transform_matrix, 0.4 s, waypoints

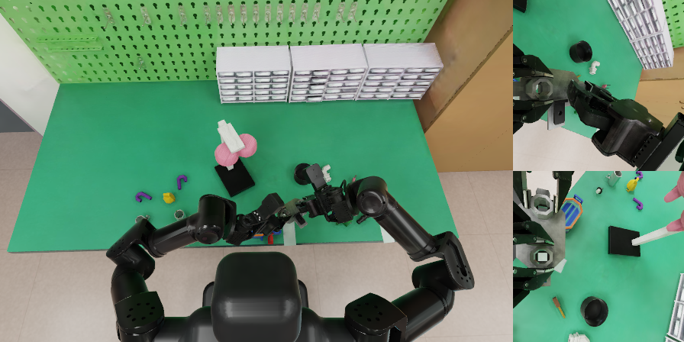R 413 -161 229, 35 37 -86, 54 -83 -13, 29. L 373 -96 239, 43 -66 -61, -83 -55 1, 28. Camera 28 -7 1248, 45 0 -89, 0 -100 0
right matrix: 0.763 0.545 0.348 0.413 0.424 -0.828 0.366 -0.161 0.488 -0.131 -0.863 0.229; gripper: 0.029
left matrix: 0.342 -0.834 0.434 0.373 -0.507 -0.552 -0.662 -0.096 0.791 0.006 -0.612 0.239; gripper: 0.028

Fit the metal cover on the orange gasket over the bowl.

right matrix: 0.762 0.544 0.351 0.414 0.424 -0.829 0.365 -0.161 0.490 -0.129 -0.862 0.230; gripper: 0.042
left matrix: 0.343 -0.834 0.433 0.373 -0.508 -0.552 -0.661 -0.096 0.790 0.007 -0.613 0.239; gripper: 0.015
